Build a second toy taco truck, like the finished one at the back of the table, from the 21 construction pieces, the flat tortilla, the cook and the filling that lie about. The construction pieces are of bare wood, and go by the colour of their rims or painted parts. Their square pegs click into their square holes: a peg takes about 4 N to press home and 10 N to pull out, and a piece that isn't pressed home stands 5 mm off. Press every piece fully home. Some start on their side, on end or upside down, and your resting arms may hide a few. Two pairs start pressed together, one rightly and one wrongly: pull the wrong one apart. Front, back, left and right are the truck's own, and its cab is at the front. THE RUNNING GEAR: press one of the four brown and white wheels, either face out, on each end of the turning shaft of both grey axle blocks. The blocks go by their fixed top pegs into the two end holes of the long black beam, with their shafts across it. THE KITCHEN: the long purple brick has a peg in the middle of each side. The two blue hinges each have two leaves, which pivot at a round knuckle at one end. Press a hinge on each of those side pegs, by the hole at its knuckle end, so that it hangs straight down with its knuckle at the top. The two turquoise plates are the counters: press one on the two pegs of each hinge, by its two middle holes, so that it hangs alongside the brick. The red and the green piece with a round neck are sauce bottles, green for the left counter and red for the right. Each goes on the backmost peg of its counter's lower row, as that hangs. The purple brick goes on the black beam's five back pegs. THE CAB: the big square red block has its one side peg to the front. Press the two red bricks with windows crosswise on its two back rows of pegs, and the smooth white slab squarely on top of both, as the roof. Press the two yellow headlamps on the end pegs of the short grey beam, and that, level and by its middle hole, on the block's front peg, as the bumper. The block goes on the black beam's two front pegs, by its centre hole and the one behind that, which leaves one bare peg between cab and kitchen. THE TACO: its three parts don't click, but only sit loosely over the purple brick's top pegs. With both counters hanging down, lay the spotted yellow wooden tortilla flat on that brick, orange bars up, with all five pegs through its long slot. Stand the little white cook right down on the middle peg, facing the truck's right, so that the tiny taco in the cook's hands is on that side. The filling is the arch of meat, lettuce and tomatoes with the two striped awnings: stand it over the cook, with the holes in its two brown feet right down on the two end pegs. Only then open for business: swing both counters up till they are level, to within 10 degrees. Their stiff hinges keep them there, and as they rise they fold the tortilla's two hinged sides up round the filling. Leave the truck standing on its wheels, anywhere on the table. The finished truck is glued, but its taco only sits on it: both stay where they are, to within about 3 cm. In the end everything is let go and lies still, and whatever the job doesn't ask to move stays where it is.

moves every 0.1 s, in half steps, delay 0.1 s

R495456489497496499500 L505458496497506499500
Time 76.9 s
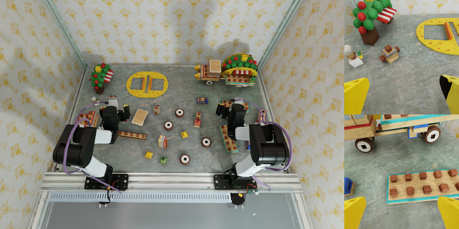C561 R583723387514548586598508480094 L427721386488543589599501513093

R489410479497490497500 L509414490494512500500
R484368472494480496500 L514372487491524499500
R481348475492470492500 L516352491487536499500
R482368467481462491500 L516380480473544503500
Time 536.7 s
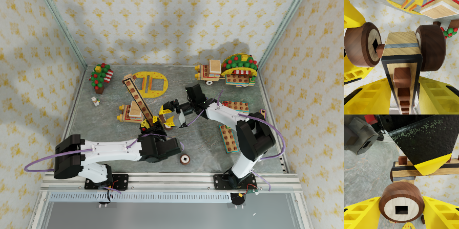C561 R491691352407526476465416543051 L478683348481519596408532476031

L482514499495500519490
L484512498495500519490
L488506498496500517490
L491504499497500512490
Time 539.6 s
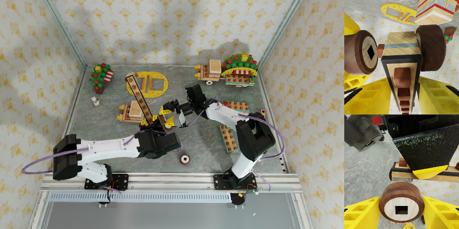C561 R491691352407526476465417543051 L477684349482531593407526474031

hold
hold
hold
hold
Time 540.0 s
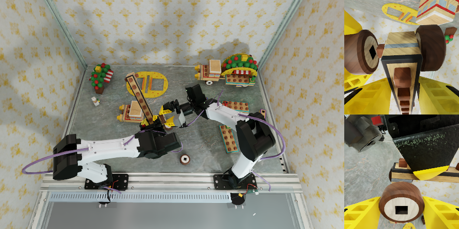C561 R491691352407526476465417543051 L478684349483531593407527474031

R498500496 L501500497499502503490
R495500493 L505500496498504505490
R496498495 L503500497
R496494500 L503500497
R496492502 L503502497
R496492502 L503502497
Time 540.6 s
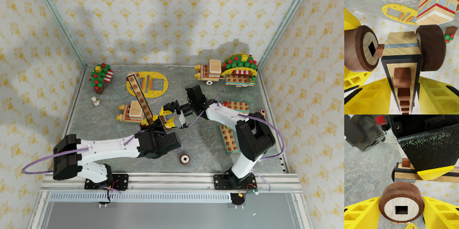C561 R491692351407527475465417544051 L478684349483532593407525474031

R496492502 L503502497
R496492500 L503502497
R496492502
R496492502
R496492502
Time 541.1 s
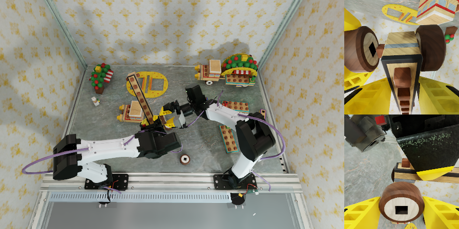C561 R491692351407527475465417544051 L478684349483532593407525474031

R498492501
R498494501
hold
hold
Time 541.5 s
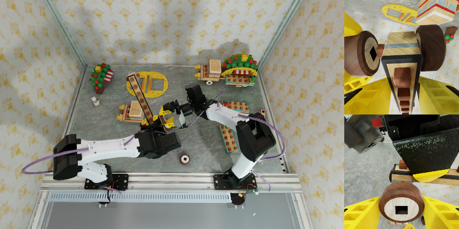C561 R491691351407526476466416543051 L478684349483532593407525474031

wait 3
R503502507 L503498501
R507502510500502500490 L507496501
R507502510 L505496502
R507502510 L504496500
R503500507 L502496499
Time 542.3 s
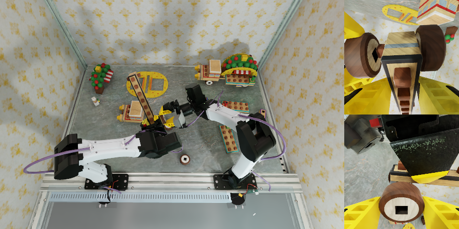C561 R491691351407526476466416543051 L479684349483532593406524474031

R503502507 L500496500
R503500507 L500496500
R503502507 L500496500
R503502507 L500496500
R503500507 L500496500
R502500506
R502500506
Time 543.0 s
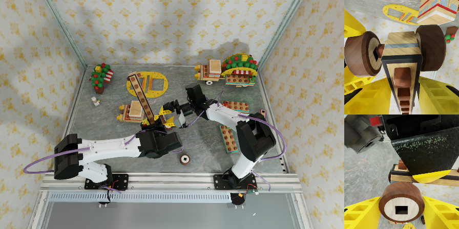C561 R491691351406526476466416543051 L479684349483532593407525474031

hold
hold
hold
R501506497
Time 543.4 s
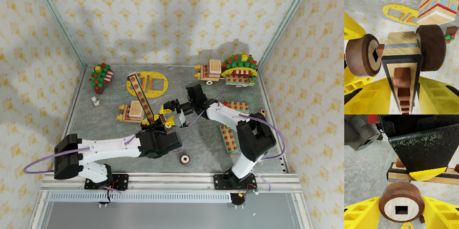C561 R491690352406526477466416542051 L479684349483532593407525474031

R501506497
R499506498
R499506498
R499504498
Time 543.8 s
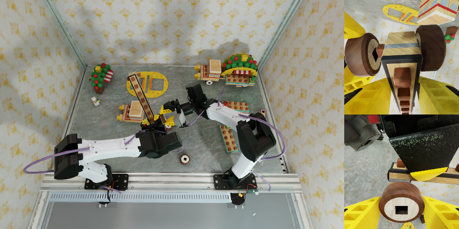C561 R491691352406526477466416542051 L479684349483532593407525474031

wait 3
L497498503500498500490
L495498504
L495500504
L495502504
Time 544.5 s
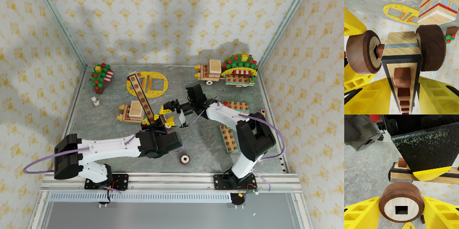C561 R491691352406526476466416543051 L479683349483532593407525475031

L494502502
L494502502
L494502502
L494502502
L494502502
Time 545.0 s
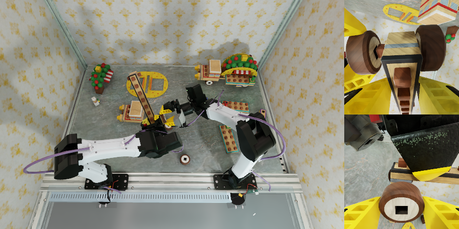C561 R491691352406526476466416543051 L479684349483532593406525475031

L494502502
L494502502
L496502502
L496502500
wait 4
L505500502502498495490
L512496503504498490490
L512496503504498490490
L510496504504498490490
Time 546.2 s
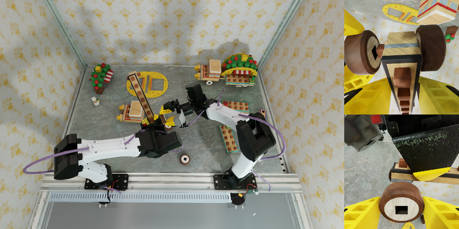C561 R491691352406526476466416543051 L479684350483532593407525474031

R498502496 L517494504505500485490
R496504495 L524492505505500481490
R495504493 L528488504506500478490
R495506493500498500490 L529488503505500476490
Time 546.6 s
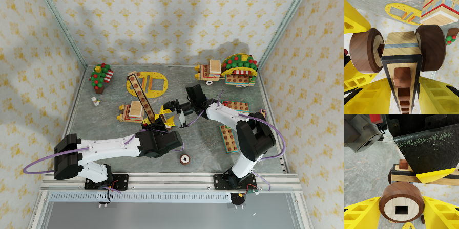C561 R491691352406526476466416543051 L480683350484531594408529475031

R492506492 L534484503505502472490
R491508489499498498490 L540480503506502467490
R491508489 L540480503506502467490
R492508491 L538480503506502469490
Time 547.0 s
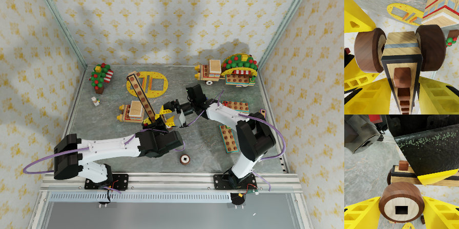C561 R491691352406526476466416543051 L481683350485532594408531475031

R492508491 L538480503506502469490
R492508491 L538480503506502469490
R491508489 L538480503506502469490
R492508492 L531484502504500474490
R495506493 L523486503504500479490
R496506495 L521488504504500483490
R497504497499500498490 L515490505503500488490
R500504500 L510494504503498492490
L508494503502498495490
L509494501
L509494501
L509494501
L510494502
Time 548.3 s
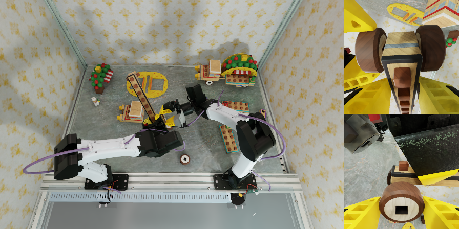C561 R491691352406526476466416543051 L481683350485532594409532474031

L510494502
L510494502
L510494502
L508492503
L508492503
